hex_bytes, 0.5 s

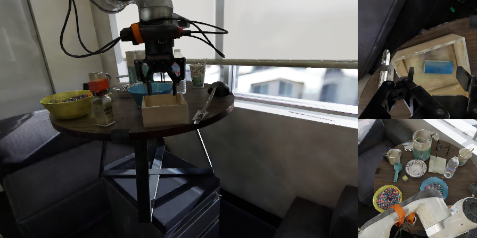R -55 140 564, 0 100 0, -98 0 18, 70. Camera 229, -2 36 93, 100 5 0

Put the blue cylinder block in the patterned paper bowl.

78E86B83384C85EEC27E2
